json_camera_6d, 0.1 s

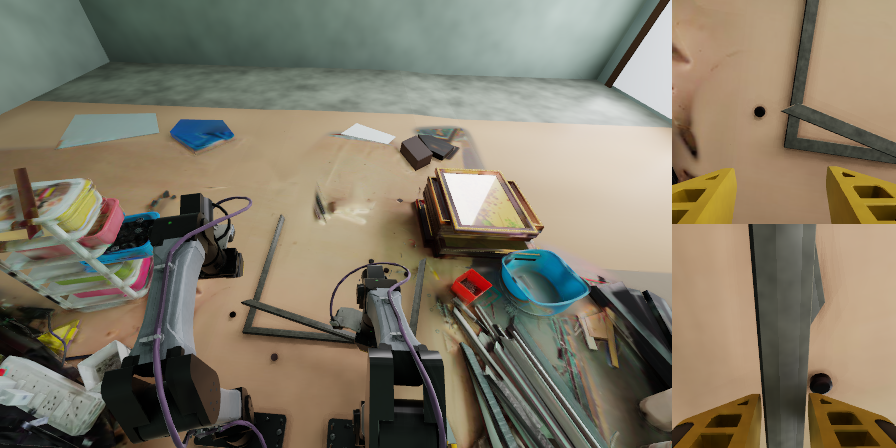R 88 311 745, -1 71 71, 32 -67 67, 20. L -272 116 687, -4 43 90, 100 -4 7, 41. Camera 813, 1 -70 -71
{"right": {"position": [0.088, 0.311, 0.745], "rotation": [-0.947, -0.235, 0.218, 0.320, -0.665, 0.675], "gripper": 0.020}, "left": {"position": [-0.272, 0.116, 0.687], "rotation": [-0.068, -0.903, 0.424, 0.997, -0.043, 0.066], "gripper": 0.041}}

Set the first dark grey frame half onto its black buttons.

{"right": {"position": [0.126, 0.333, 0.730], "rotation": [-0.999, -0.031, 0.025, 0.040, -0.717, 0.696], "gripper": 0.000}, "left": {"position": [-0.272, 0.116, 0.687], "rotation": [-0.067, -0.903, 0.423, 0.997, -0.043, 0.066], "gripper": 0.042}}
